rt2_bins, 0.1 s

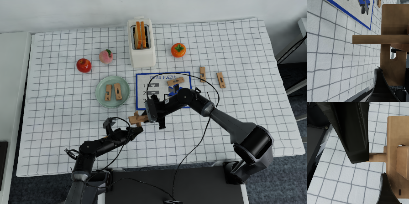R 236 87 169, -15 72 -68, 98 19 -1, 28. L 183 122 168, 37 -78 -51, 11 -50 86, 28. Camera 42 58 974, 31 -1 -95, -6 -100 -1

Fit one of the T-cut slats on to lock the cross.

0 129 128 128 128 128 128 255 128 128 128 128 128 128 255
